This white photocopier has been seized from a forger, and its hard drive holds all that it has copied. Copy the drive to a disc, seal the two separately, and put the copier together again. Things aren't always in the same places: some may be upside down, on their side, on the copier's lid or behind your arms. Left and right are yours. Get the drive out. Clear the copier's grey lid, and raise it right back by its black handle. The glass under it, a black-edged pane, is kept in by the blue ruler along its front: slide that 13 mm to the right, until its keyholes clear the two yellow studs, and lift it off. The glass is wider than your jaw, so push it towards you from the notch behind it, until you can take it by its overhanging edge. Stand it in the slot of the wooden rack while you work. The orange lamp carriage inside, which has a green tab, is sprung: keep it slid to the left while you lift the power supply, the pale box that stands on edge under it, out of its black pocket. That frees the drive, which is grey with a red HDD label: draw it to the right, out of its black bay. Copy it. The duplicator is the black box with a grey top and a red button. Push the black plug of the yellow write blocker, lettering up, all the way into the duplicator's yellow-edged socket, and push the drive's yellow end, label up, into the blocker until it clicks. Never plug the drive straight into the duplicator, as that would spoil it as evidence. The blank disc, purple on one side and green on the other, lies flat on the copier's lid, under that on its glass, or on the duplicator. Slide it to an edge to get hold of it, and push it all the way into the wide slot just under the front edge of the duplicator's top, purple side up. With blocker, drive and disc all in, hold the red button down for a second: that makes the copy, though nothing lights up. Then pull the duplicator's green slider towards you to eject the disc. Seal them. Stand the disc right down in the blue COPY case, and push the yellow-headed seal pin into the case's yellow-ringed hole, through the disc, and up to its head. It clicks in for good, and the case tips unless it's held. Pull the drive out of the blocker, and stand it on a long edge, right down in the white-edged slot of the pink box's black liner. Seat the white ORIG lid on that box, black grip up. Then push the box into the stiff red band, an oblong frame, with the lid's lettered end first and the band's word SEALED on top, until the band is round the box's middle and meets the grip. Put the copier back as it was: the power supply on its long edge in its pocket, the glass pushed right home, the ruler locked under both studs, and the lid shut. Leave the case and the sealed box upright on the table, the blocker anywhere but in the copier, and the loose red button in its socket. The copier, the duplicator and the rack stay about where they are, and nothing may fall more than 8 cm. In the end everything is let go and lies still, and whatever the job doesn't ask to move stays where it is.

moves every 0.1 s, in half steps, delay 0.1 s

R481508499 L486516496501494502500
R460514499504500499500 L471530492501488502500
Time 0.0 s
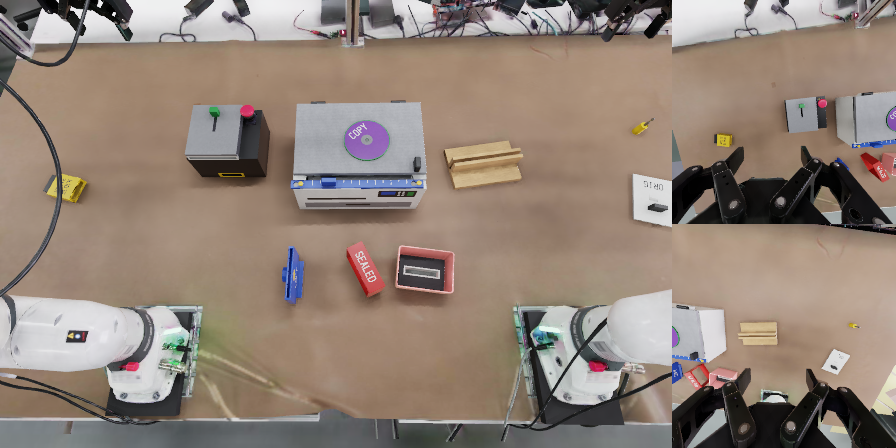C571 R642639395499598483599504512084e641571288 L388630394495600498599505487085e380567277

R435524498506500500500 L452550485504478505500
R415530495508502500500 L436562481506472507500
R414528489508502500500 L435560475506472507500
R412524483509504502500 L430560466507470509500
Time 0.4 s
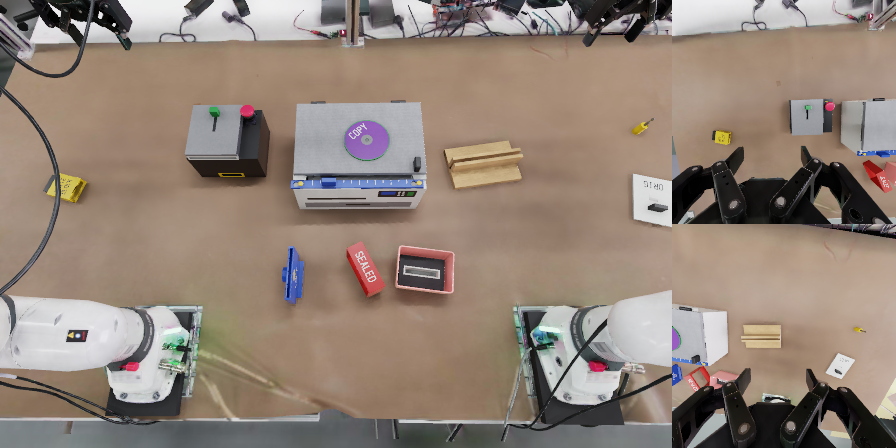C571 R634643397499599484599503514084e640571288 L383637394494600498600506495085e379567276

R413522481509504502500 L429556462509470510500
R410520478511506501500 L428558460509468510500
R431512478509506502500 L444542464509476508500
R429514477509504502500 L442544465507476509500
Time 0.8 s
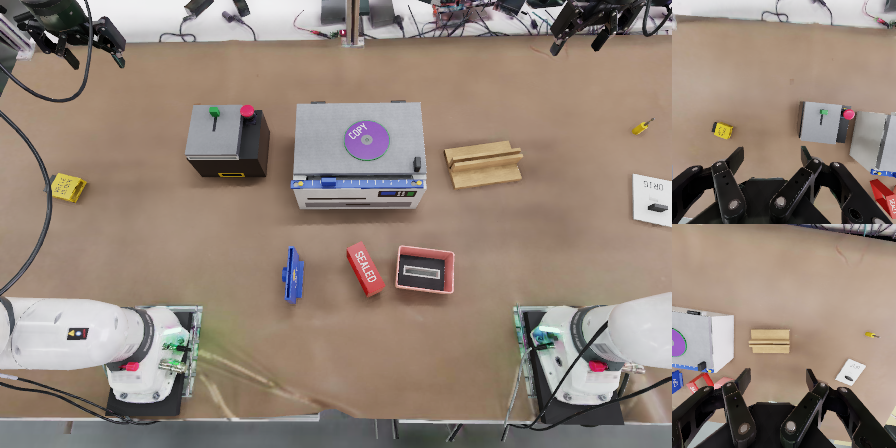C571 R621648397500599488599502514084e638571287 L373647392492600499599508510085e378566273

R427516479509504502500 L439546468509474510500
R417520480509504504500 L432554467509470510500
R432514480507504502500 L444544470509476508500
R427514479509504502500 L443546468509474508500
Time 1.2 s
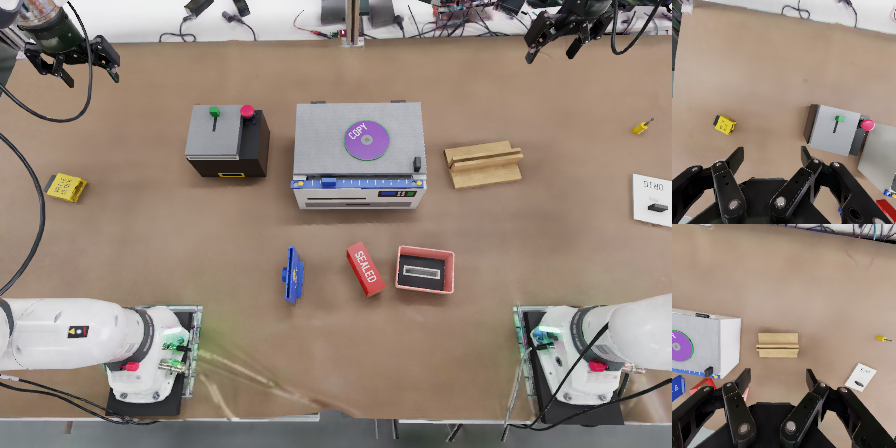C571 R610652396499600491599502514084e636570285 L365656389489599500597510522085e377566271

R426514482509506502500 L439546468509472508500
R418518482511506501500 L432552467509470510500
R434514481509504502500 L446540470509476508500
R433516484509504502500 L444542470509476508500
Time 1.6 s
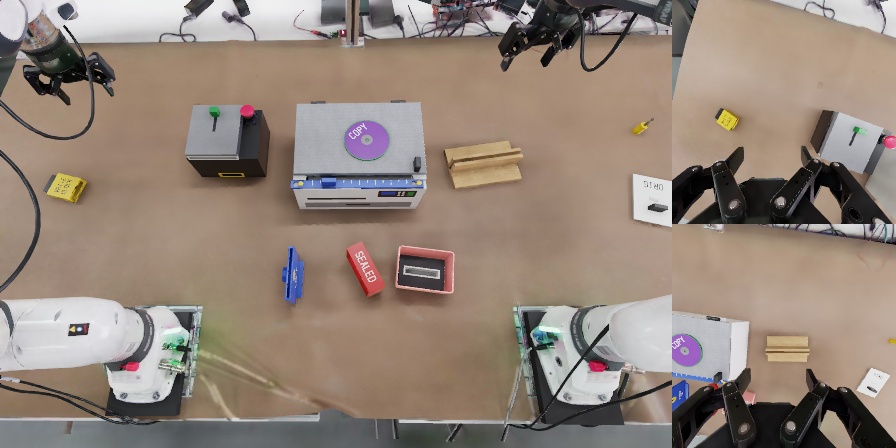C571 R598656395499600495599502514084e634570285 L357665386487599501593512534085e376566270

R432518486508504500500 L441544469509474508500
R423522486508504500500 L435550469511472509500
R437518489508504500500 L446540472509476508500
R434522494508504498460 L444544472509476508500
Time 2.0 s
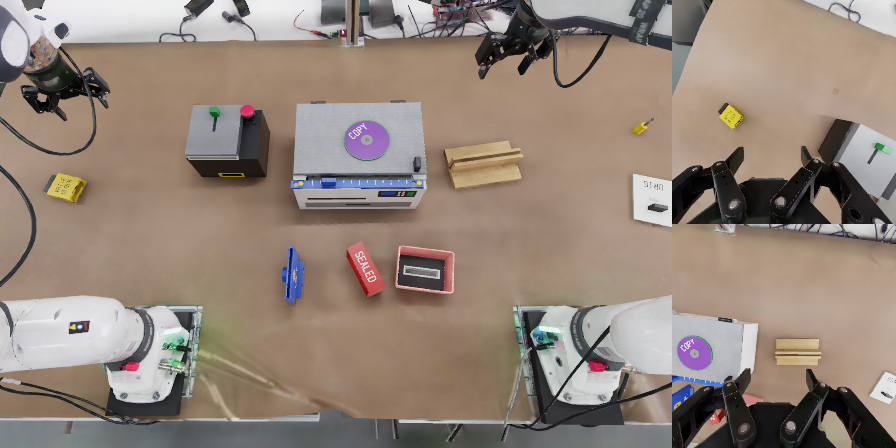C571 R587660393497600498599503514084e632570284 L349673383485599502588513546085e376566270

R431526499510504497460 L440548473509474508500
R423530501510504497460 L435556475511472509500
R437526504508504498460 L444546479509476508500
R434528502507502496460 L444552479509476508500
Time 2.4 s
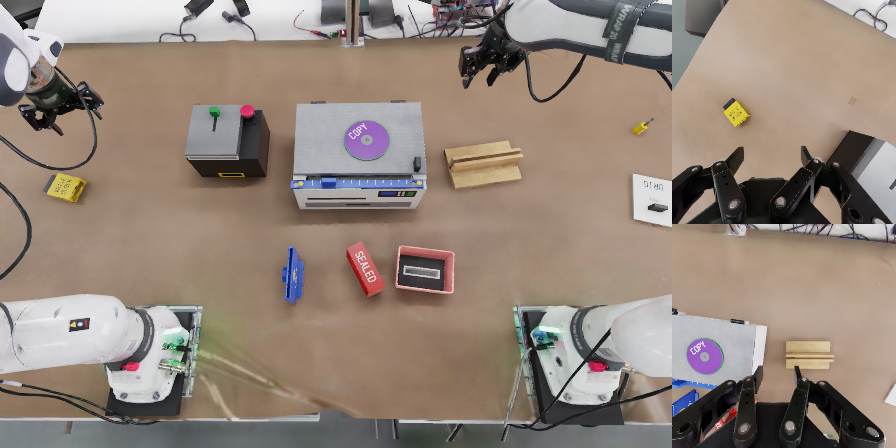C571 R576663391496600501599503513047e630571285 L341680379482598503581513557085e374566270

R433528505509502495460 L441554482509474508500
R423530505512504497471 L434562481509472508500
R433522507510504497488 L446552484506478507500
R431524505508502498500 L443554483508476506500
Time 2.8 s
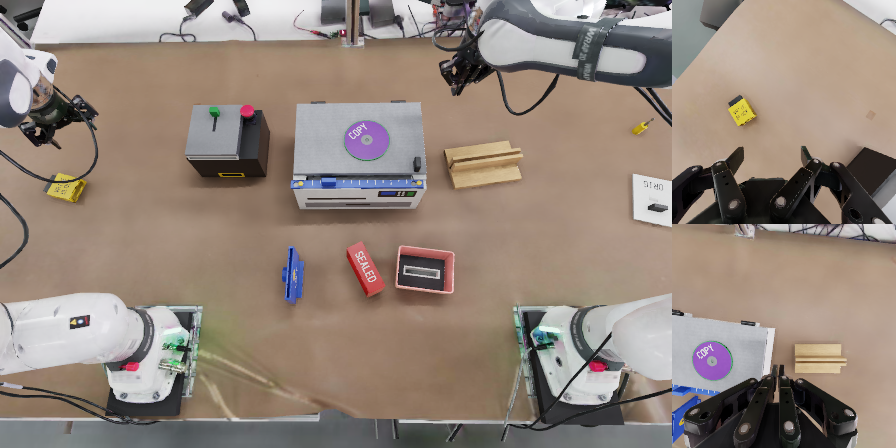C571 R565668391497600504599503513003e628572287 L333688377479598505573512567085e373566273

R427524508510502497500 L439556484508474506500
R418526511510502497500 L432562482510472507500
R430520511508504498500 L446552484508478506500
R424522511508504498498 L445554482508476506500
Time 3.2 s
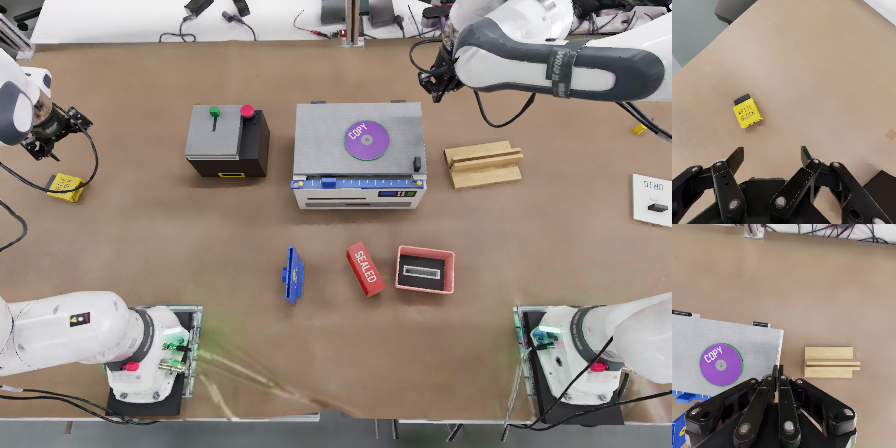C571 R555672389497600508599502513002e625574290 L325697374477597505564511576085e371567277

R421522514510504499498 L443556483510476506500
R411526515510502499498 L434562481510472507500
R427520513508502500498 L448550484508478506500
R423522514508502500498 L448554484508478506500
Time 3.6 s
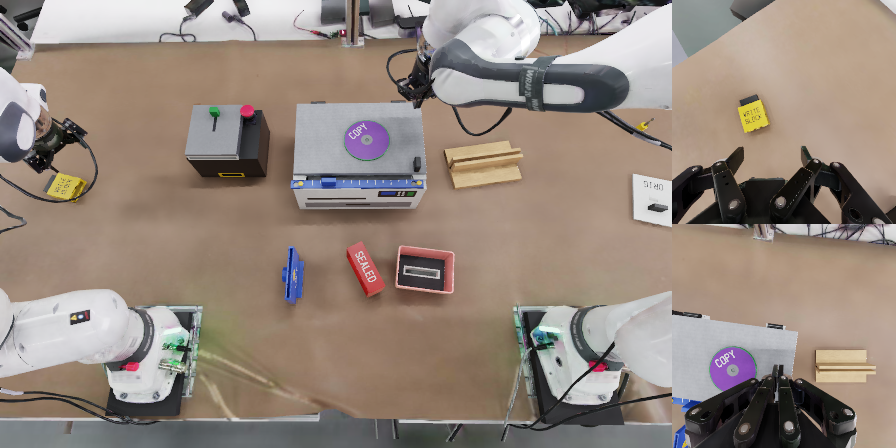C571 R544676389497599511599501513002e621576294 L316705371474596506555509583085e368569283

R419522515510504499498 L446556484510476506500
R419522515510504499498 L446554484512476505500
R414524512510504499498 L443558481511476503500
R418522513510502499498 L445556482509478504500
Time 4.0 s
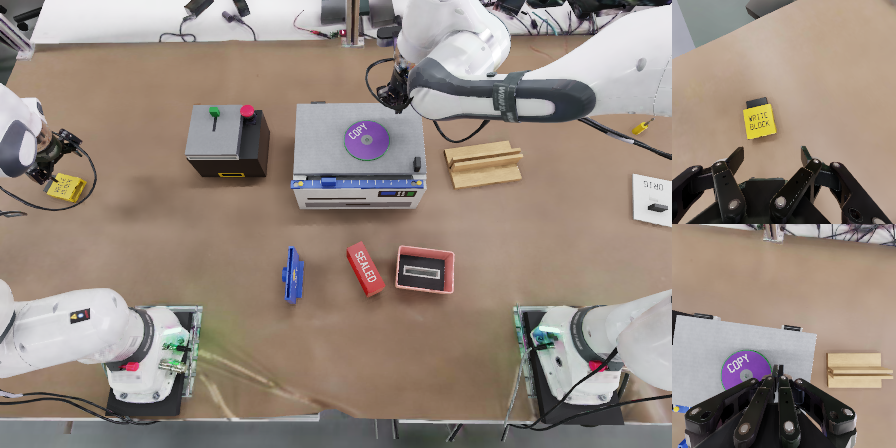C571 R534680388497599514599501513002e616580297 L309713369472596507545507589085e365572289

R427520514508502500498 L450550485509480504500
R438516516508504500498 L457542489507482504500
R449510519508504500498 L463532496507484504500
R457506518508504500498 L468524499507488504500
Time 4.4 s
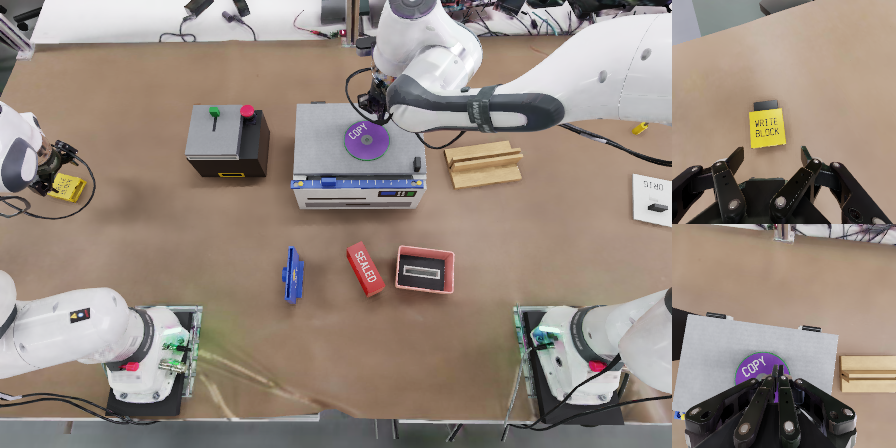C571 R524684387497599516599500513002e611584300 L302721366470595508535504593085e362575295

R466504518508504500498 L472518504505490505500
R472502518506504500498 L476514505505492503500
R476500517506502498498 L479512506503494503500
R476500517506502498498 L479510508503494503500
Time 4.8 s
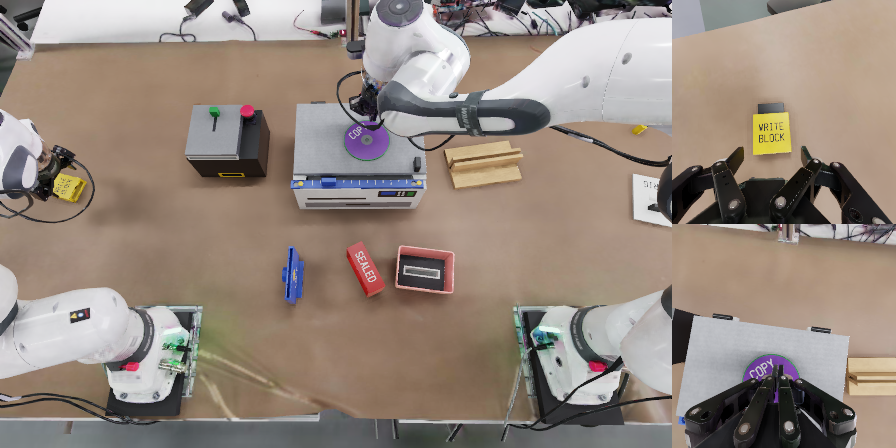C571 R520686388497598517599501513002e609586302 L299725365469595508531502595085e360577298

R475502515506504498498 L479512506505492503500
R475502513506504498498 L478512504505492503500
R481502514506504498498 L483510505503494503500
R487498514506504498498 L487506506
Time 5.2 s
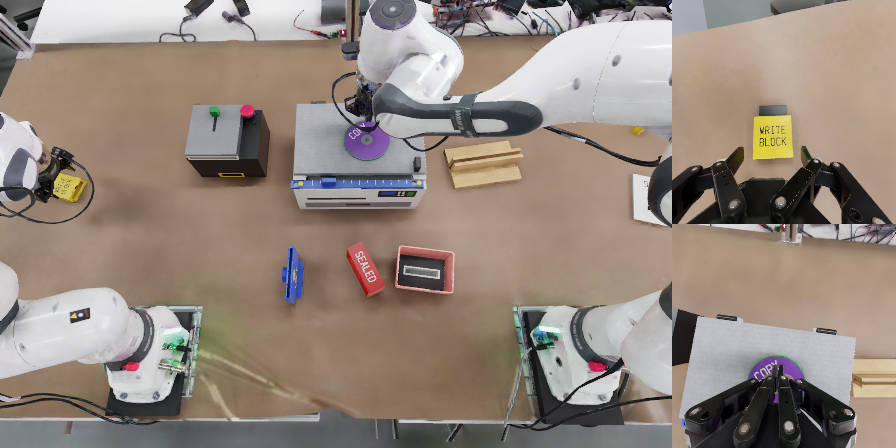C571 R517687388497598518599501513002e607587302 L297726364469595508528501596085e360578299

R492496515506504498498 L490502509
R494494514506504498498 L493498510
R494494514506502498498 L493498510
R494494514506502498498 L494498508
